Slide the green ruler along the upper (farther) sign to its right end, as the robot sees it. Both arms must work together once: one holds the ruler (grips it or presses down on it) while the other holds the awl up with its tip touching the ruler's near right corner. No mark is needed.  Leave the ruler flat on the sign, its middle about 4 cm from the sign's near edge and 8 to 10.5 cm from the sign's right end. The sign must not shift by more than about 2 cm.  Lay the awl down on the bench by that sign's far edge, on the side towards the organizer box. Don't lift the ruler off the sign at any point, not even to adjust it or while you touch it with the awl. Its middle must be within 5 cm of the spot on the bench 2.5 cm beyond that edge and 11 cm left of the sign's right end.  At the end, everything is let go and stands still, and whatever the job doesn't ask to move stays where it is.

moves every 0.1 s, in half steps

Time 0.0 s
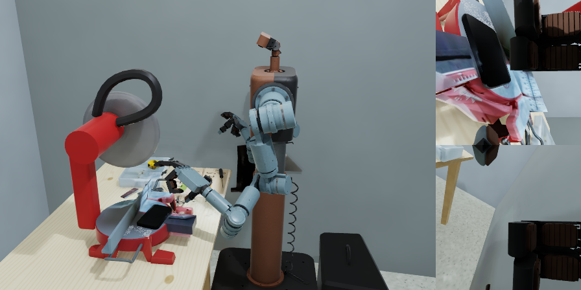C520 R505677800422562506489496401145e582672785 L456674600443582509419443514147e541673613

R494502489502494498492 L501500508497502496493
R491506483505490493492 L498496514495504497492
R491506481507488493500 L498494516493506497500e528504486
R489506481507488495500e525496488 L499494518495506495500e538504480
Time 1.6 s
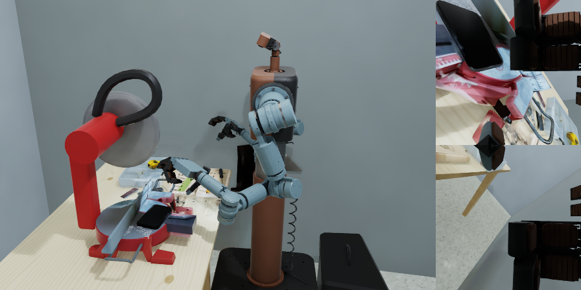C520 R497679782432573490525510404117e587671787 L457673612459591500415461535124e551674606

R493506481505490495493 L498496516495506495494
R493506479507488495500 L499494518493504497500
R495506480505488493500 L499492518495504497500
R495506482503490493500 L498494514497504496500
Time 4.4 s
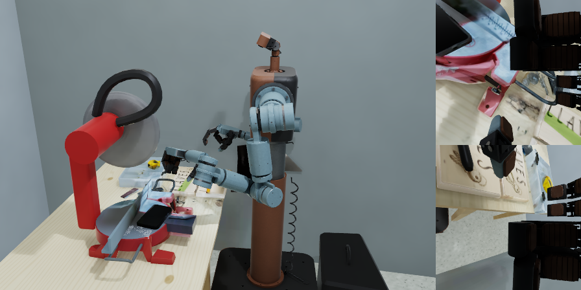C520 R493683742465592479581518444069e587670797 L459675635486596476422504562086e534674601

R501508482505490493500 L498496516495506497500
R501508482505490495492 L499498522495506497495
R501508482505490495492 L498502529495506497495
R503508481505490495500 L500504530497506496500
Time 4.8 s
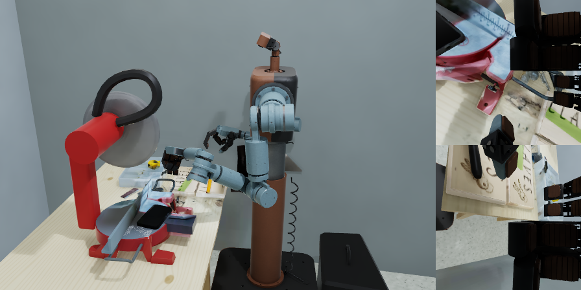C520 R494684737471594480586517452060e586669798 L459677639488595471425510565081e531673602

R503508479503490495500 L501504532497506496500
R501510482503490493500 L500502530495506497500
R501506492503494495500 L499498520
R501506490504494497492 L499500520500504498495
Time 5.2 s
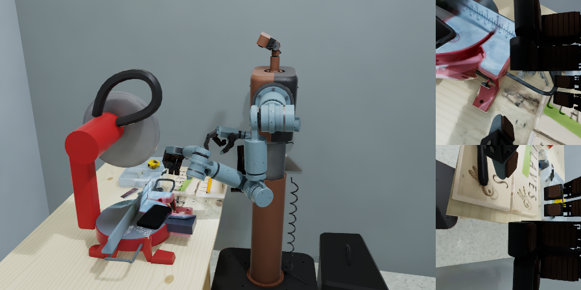C520 R495685733475595480590515459058e585669799 L459678643490594468427515567079e529673604

R504510483505492495492 L500506526497504496495
R503510481505490493500 L500506530497506496500
R503510481505490493500 L502506530497506494500
R504510483505490495500 L500506530495506495500
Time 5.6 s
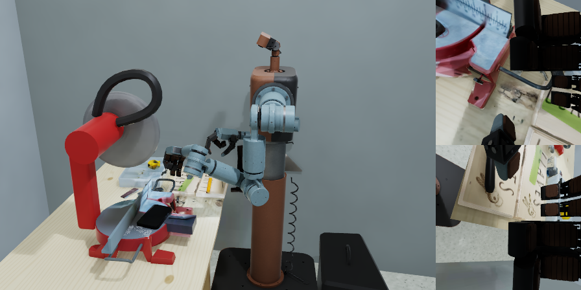C520 R496686728480596483594513467052e585669799 L459681649493593465430521568075e527672607

R503506490502494498500 L499500520
R503508492504494497495 L501502518500504498495
R504510485505492495495 L500508526497504496495
R506510483505490493500 L500508528497504496500
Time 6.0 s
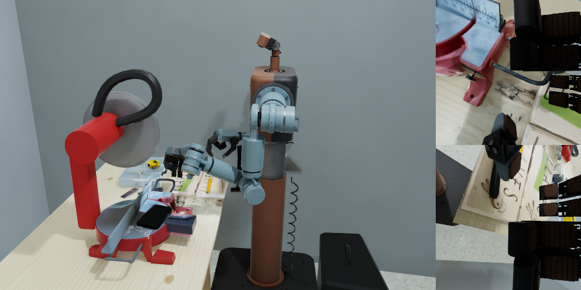C520 R497687724484597484596512475047e584670800 L460683652495592462432525569070e526671609

R505510481505490493500 L500508530497506496500
R505510481503490495500 L500510530495506497500
R503508490502494498500 L501502520
R501508494503496495500 L501502518500504498494
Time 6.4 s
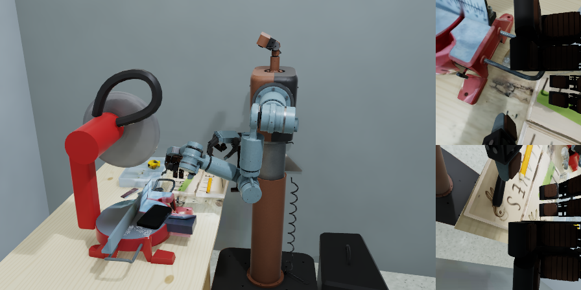C520 R499688720488598486598509482047e583670800 L460686657497591459435530570068e524669611

R504512487505492495500 L499508524497506496494
R506510485503490495500 L500508526497506494500
R506510487503492495500 L499506524497504496500
R505510489503494495500 L499504524498504498500
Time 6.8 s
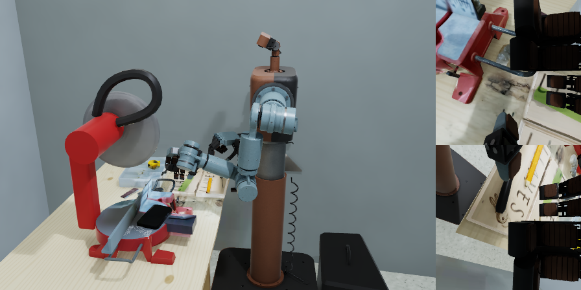C520 R501690716492599488599507489047e582670800 L460688661499590455438535571063e523668613

R503508490503494495500 L501504522500504498500
R501506494504496497500 L500502516500504498500
R501506496502496498500 L500502514500504498495
R501508494501496496500 L498502516500502498495
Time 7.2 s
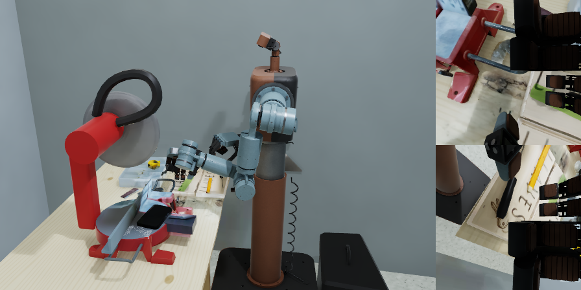C520 R502691713494599490600505494047e582670800 L460690663500589454441537571059e522667615

R501508496504498497500 L500502516500502498500
R501508496504498497500 L500500516
R501508496501496496500 L500500514500502500500
R500506498 L500500512500504498500
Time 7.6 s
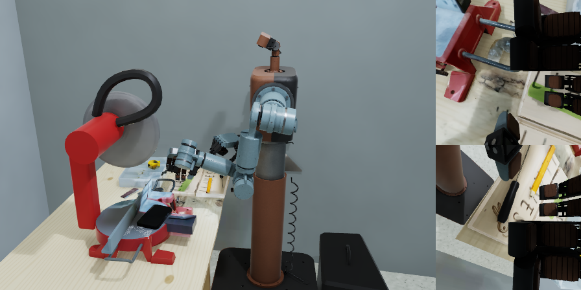C520 R503691711496600491600503498047e581670799 L460691665501588453442539571057e521667616

R500506498502498498500 L500500512
R500506498 L500498512500502500500
R498506500502498498500 L500498512
R500506500 L500498512
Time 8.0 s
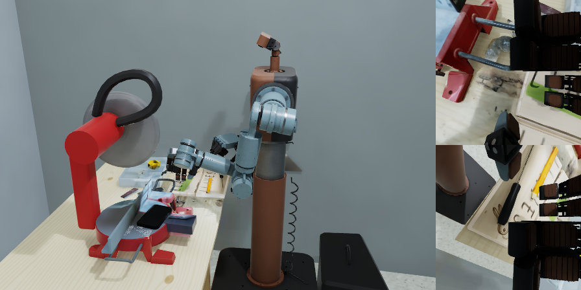C520 R504692710498600492600502500047e581670799 L460692667501588452443540572057e520666617

R498506500 L499500510500502500500
R498506500502500498500 L499500508
R498504500 L499498510
R498506500500500498500 L499496510500502498500
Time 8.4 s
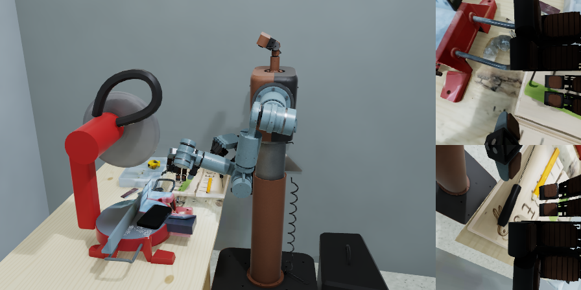C520 R504692710498600493600502501047e581670799 L460693667502587451444542571057e520666617

R500506500502498498500 L499498508
R498506502 L499498510
R498504500 L499498510
R498506500 L499498510
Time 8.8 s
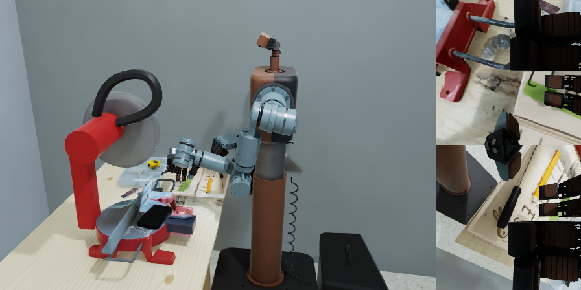C520 R504692709499600494600501503047e581670799 L460693668502587450444542571057e520665618

R498506500502498498500 L499498508500502500500
R498506502 L499498508
R498504502 L499496510
R498504502 L501496508
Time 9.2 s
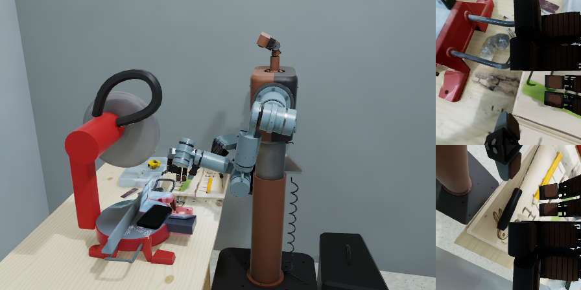C520 R505693708499600494600501505047e581670799 L460693669502586450445543571057e519665618

R496504503 L499496506
R497506505 L499496506
R497506505 L501496506
R498502502 L499496506
hold
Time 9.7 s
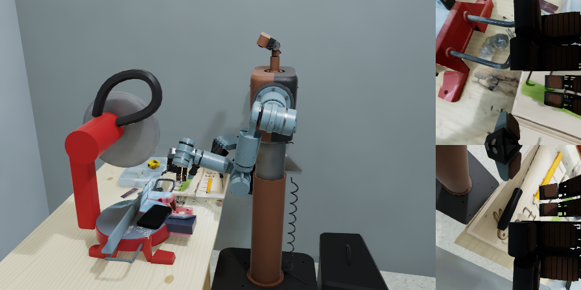C520 R505693708500600494600501505047e580670799 L460693669502586450445543571057e519665619

hold
hold
hold
R495508507 L497506505500500500465
R490516514 L493512507500500500465
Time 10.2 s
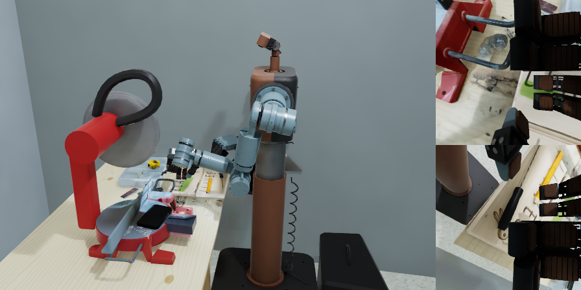C520 R504694709500600494600500504047e580670799 L460694670502587450445543572022e519665619

R490518516 L493512509
R492516513 L495510507
R492514513 L495508507
R492512511 L495508507
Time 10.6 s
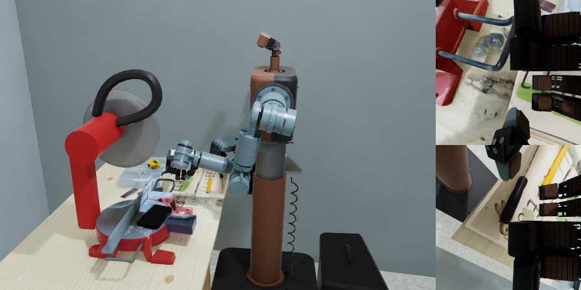C520 R502697711500600494600500504047e578670802 L459696672502587450445542572021e519664619

R493512509 L495508507
R493510509 L495508505
R495506507 L496504503
R498506502 L500506500
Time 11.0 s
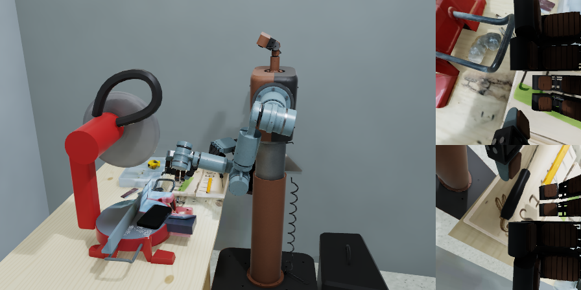C520 R501699713500600494600500504047e577669804 L458697673502587450445542572021e519664620

R500508500 L500510500
R500508502 L498510500
R500508502 L500508502
R500508500 L500508502
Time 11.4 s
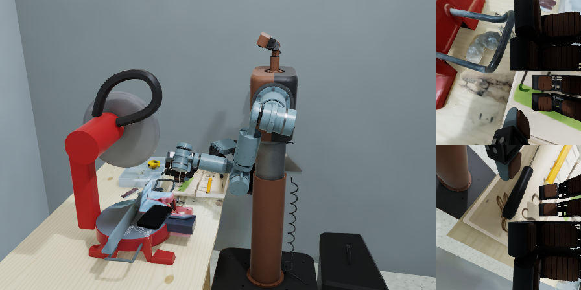C520 R501701713500600494600500504047e577669804 L457699673502587450445542572021e519664620

R500506500 L500508500
R500506500 L500506500
R500506500 L500506500
R498504500 L500506500
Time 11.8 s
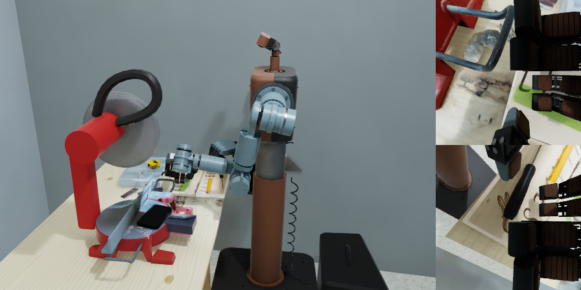C520 R501702713500600494600500504047e576669804 L457701673502586450445543572021e519664620

R498504500 L500504500
R500504500 L500504500
R500504500 L500506500
R500504500 L500506500
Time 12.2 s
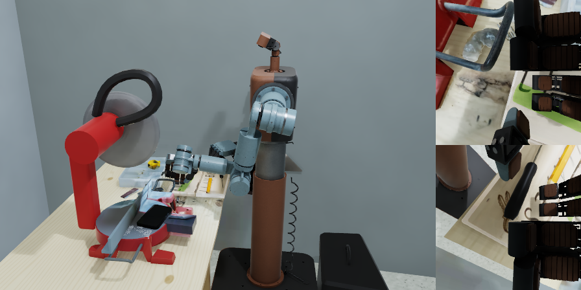C520 R501703713500600494600500504047e576669804 L457702673502586450445543572021e520665620

R500504500 L500504500
R500504500 L500504500
R500504500 L498504500
R500504500 L500504500
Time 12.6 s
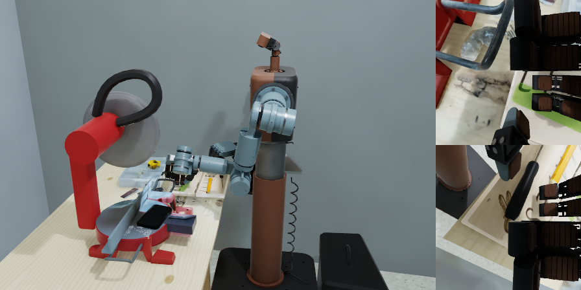C520 R501704713500600494600500504047e576669804 L457703673502586450445543572021e520665620

R500504502 L500506500
L500504500
L500502502
hold
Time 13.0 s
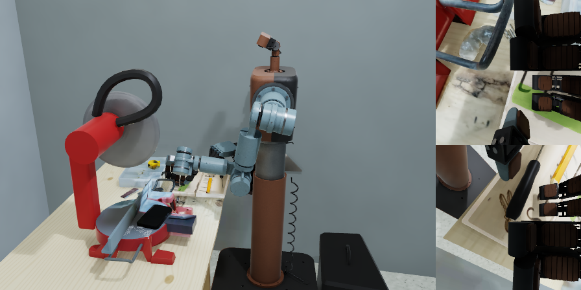C520 R501704713500600494600500504047e575669804 L457703673502586450445543572021e520665620

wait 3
L500502500
L500504500
L500504500
L500504500
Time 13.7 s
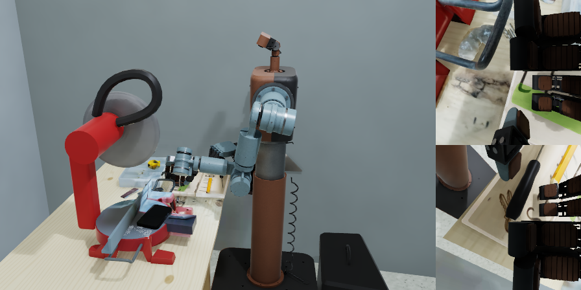C520 R501704713500600494600500504047e575669804 L457704673502586450445543572021e520665620

L500504500
L500506500
L500506500
L500506500
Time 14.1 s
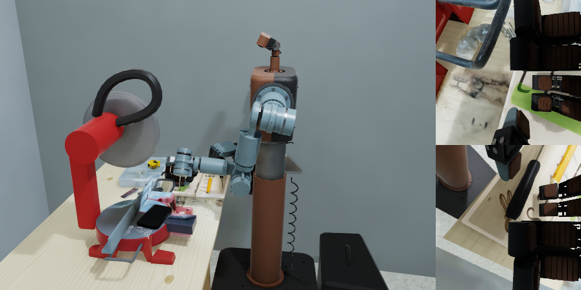C520 R501704713500600494600500504047e575669804 L457705674501587450445542572020e520665620

L500500500
L500500500
hold
hold
hold
L500502500
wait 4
R500502500
R500504500
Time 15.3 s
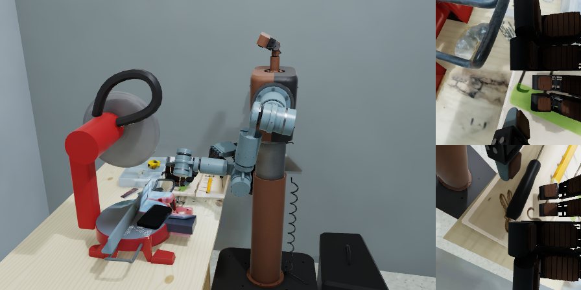C520 R501705713500600494600500504047e575669804 L457705674501587451445542572020e520665620

R500506500
R500506500
R500504500
R500504500
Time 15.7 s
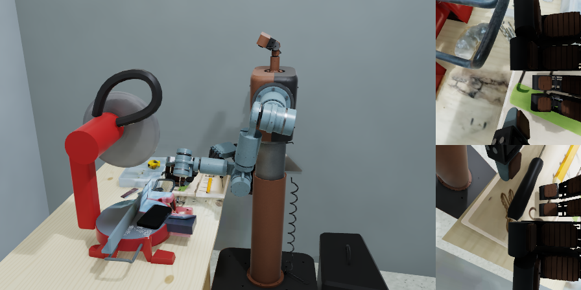C520 R501706713500600494600500504047e575669804 L457705674501587451445542572020e520665620

hold
R500504500
R500504498
R500504500
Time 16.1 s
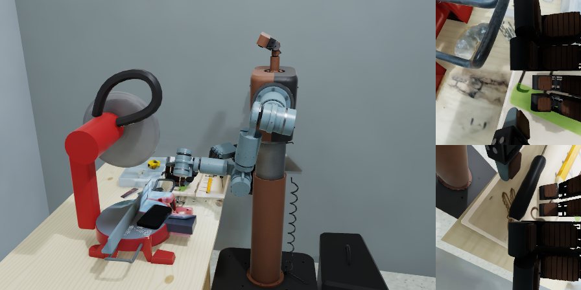C520 R501707713500600495600500504047e575669804 L457705674501587451445542572020e520665620

R500504500
R500506500
R500500500
R500500500
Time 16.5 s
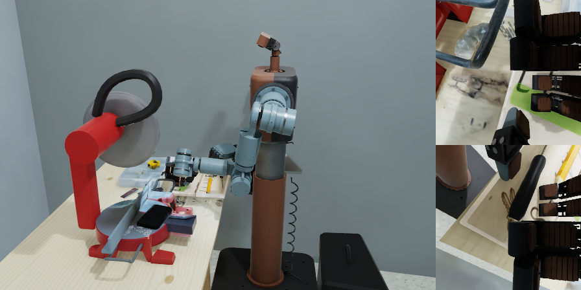C520 R501707713500600494600501504047e574669804 L457705674501587451445542572020e520665620

hold
hold
R500502500500500500482
R500502500500500500482
R500504500500500500471
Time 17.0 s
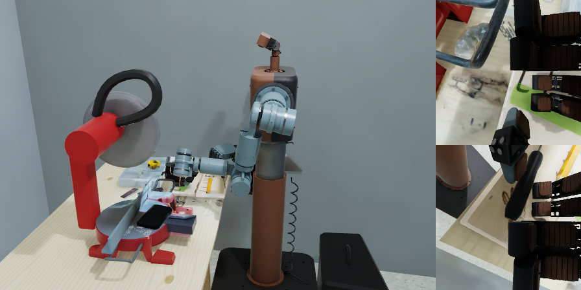C520 R501707713500600494600501504021e574669804 L457705674501587451445542572020e520665620

R500504500500500500473
R500502500500500500492
R500502500500500500492
R500502500500500500492
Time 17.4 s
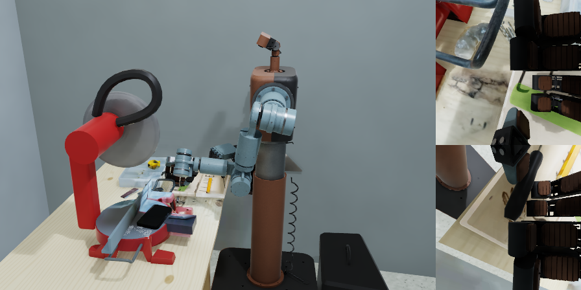C520 R501707713500600494600501504016e574669804 L457705674501587451445542572020e520665620

hold
R500476500
R500450500
R502468498
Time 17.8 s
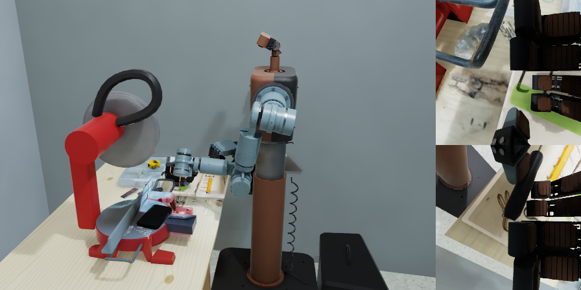C520 R501702713499600495600501504016e576669804 L457705674501587451445542572020e520665620

R502492498
hold
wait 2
R495496511502502500492 L503502508
R493490521506504499492 L505502518
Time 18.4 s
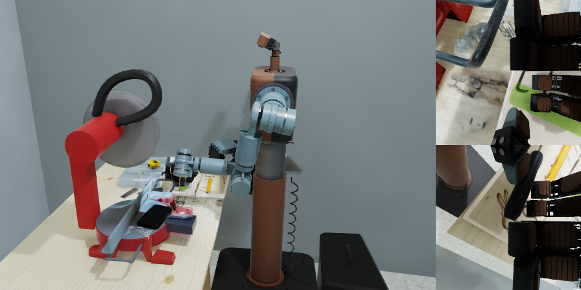C520 R500701715499600496600501503016e577669804 L457705674502587450445542572019e520665620

R493486521506504499492 L505500520
R495486521506504499492 L505500520
R495486521504504499492 L505500520
R493486521504504499492 L505500520
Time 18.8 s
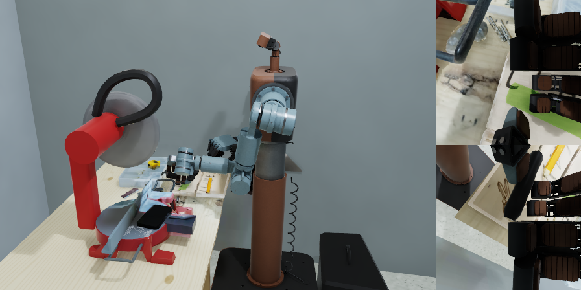C520 R499698720500600501600500500016e579669805 L458705679501587450445542572018e521664622

R493486523506504499492 L505500520
R496488517504502497492 L504502516
R494488517504504497492 L504500516
R493486521506504499492 L505500518
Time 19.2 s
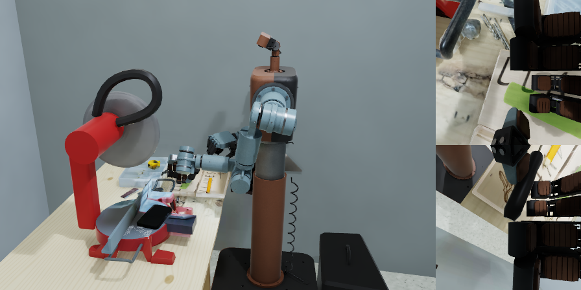C520 R498695724501600506600499498016e581669805 L459706682501587450445542572017e522663624

R495486521506504499492 L505500520
R493486521506504499492 L505500520
R493488519506504499492 L505500520
R493486519506506499492 L505500520
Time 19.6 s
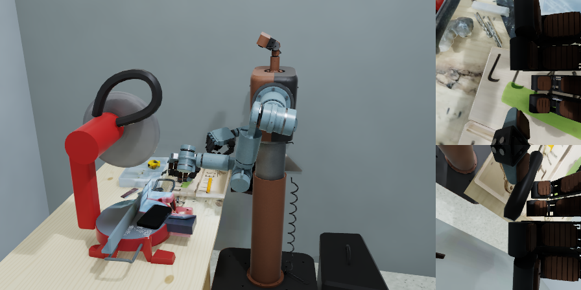C520 R496692729502599511600499494016e582669805 L459706686501587450444542572017e522662626

R495486521506506499492 L505500520
R496488517 L504500516
R494488517504504499492 L505500518
R493486521508504499492 L505500520
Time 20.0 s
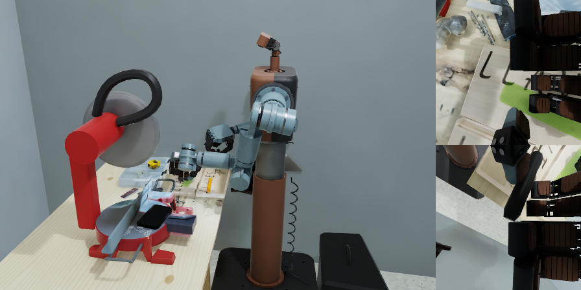C520 R495690734503599516600499491016e582669804 L460706690501587450444542572017e523661628

R493486519508504499492 L505500520
R491486520508506499492 L505500520e495500497
R493486519506506499492 L505500520e493500495
R493484521506506499492 L505500520
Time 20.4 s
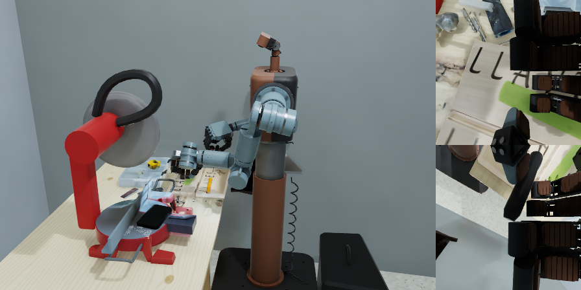C520 R493687739505597522599498487016e582669802 L462705695502587451445542572018e522660629

R493486521508506499492 L505500520
R494490511 L504500514
R494490513504502499492 L504500516
R493488521510506499492 L505500521e494498499
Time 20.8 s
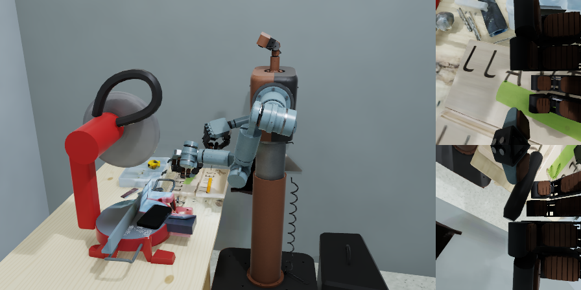C520 R492685743506596528599499483016e580670801 L462706699502587450445542572017e522659631

R491486522510508499492 L508500525e492498497
R490486518508506499492 L506500525
R491486520508506499492 L506500525
R493486519508506499492 L505500523
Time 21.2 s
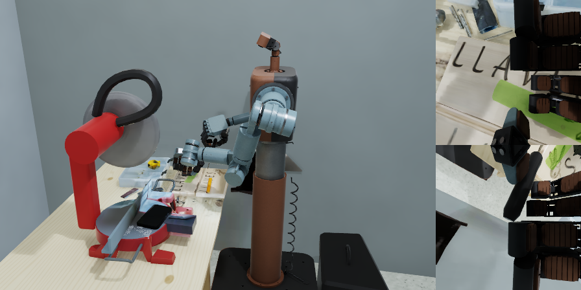C520 R490682748509593535598499478016e577671798 L463706704501587450444542572016e521658631

R491488520510506499492 L505500520
R489490522512508498492e463502493 L505500518e489498495
R491488520512508498492e455500498 L505500518e487498492
R489488520514506500492 L502500514
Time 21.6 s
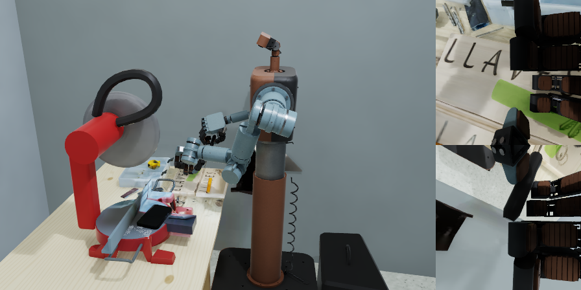C520 R488680753512590543596500472016e571671796 L465705708502587451445542572019e520657632

R490490516510506501492 L504500514
R492498513 L503500508
R492502513e468492529
R492504515e465490537 Le490504487
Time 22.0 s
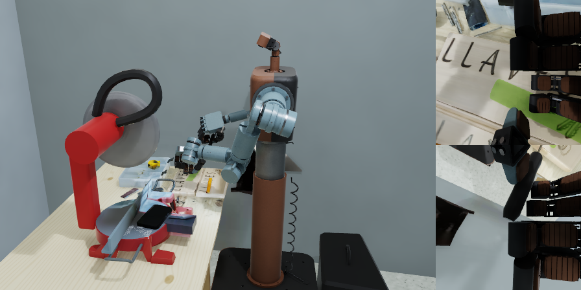C520 R486680756514588545595501470016e566671798 L465706709502587451445542572018e519657632

R490502516 Le488504484
R492504513 L497502496
R494504511
R495504511e481492519
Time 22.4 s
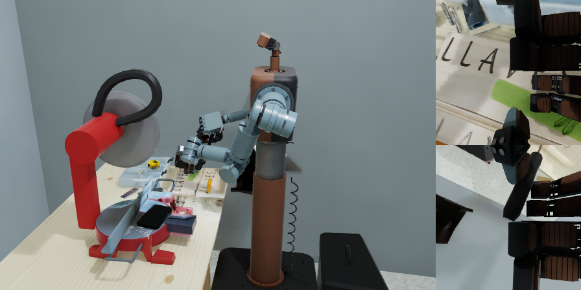C520 R485680758514588545595501470016e564670802 L465705710502587451445542572019e518657631

R495502509e477492520
R495500509
R497502508502502500492
R495502507 Le488502488
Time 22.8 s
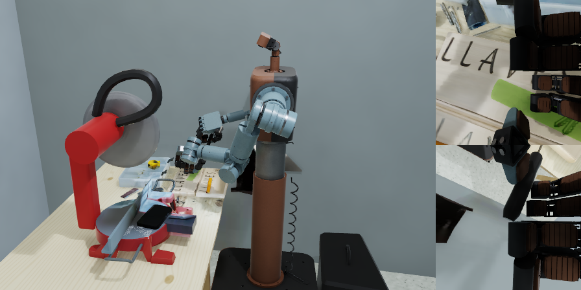C520 R484681760514588546595501470016e562668805 L465705710502587451445542572019e518657631

R497502505e488494514 Le488502486
R497502505e486492516
R497500507
R497500505
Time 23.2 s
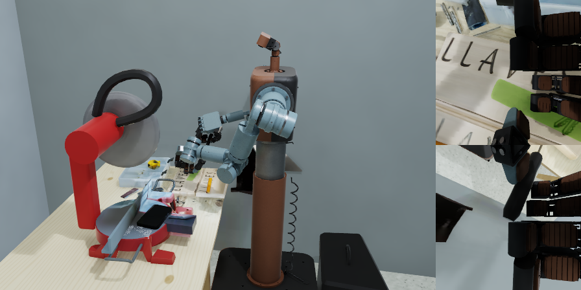C520 R483681761514588546595501469016e560668807 L465705710502587451445542572020e517657629

R499502504
R499502504
R497502505 L500502500
R497502505
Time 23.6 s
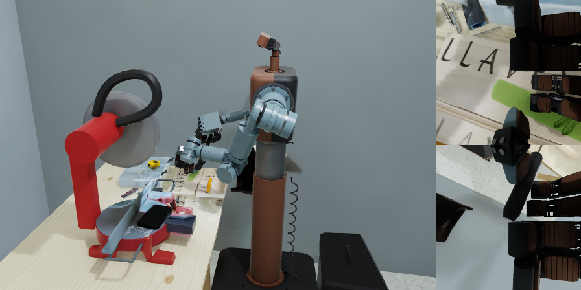C520 R483682762514588546595501470016e560667808 L465705710502587451445542572019e516657629

R499500504
R499500504 Le491502491
R499502504e492494511 Le490502489
R497502505e490494512
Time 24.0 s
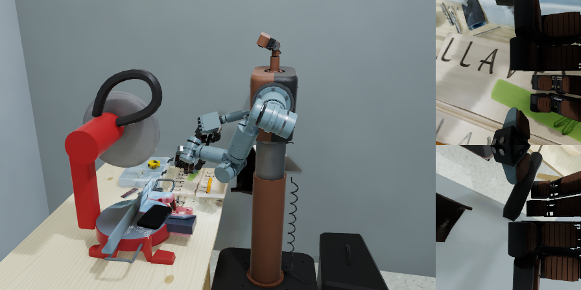C520 R482682763514588546595501469016e560667809 L465705710502587451445542572019e515657628

R497500505
hold
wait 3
R502500502
R502502502
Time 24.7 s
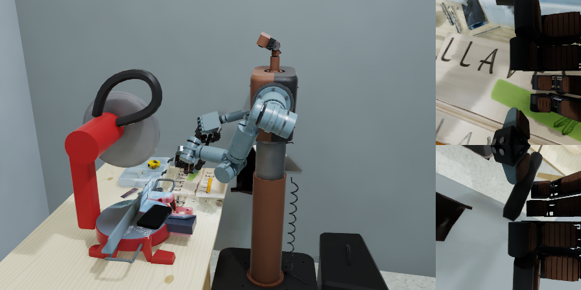C520 R482682764514588546595501469016e559666810 L465705710502587451445542572019e515657628

R504502501
R504502501
R504502501
R504502501
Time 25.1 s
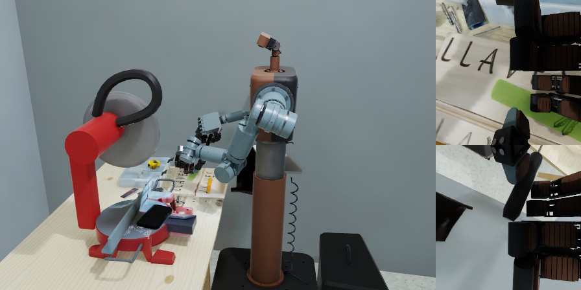C520 R483682764514588546595501469016e560666811 L465705710502587451445542572019e515657628

R504502501
R504502501
R504502501
R504502501
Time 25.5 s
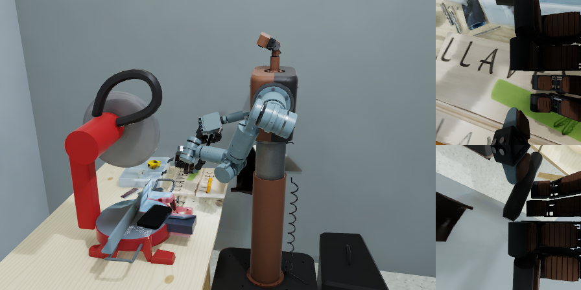C520 R484683764514588546595501469016e561666811 L465705710502587451445542572019e515657628

R506502501
R504500501
R502502502
R502504502
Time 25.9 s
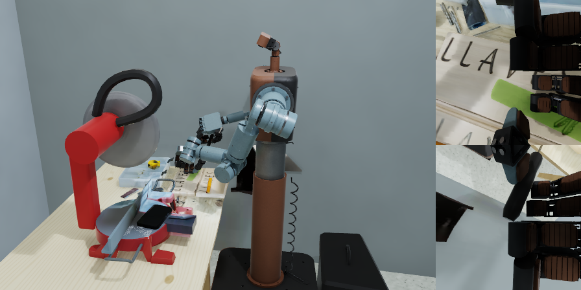C520 R485683764514588546595501469016e561666811 L465705710502587451445542572019e515657628

R503504504
R503504504
R500504502
hold
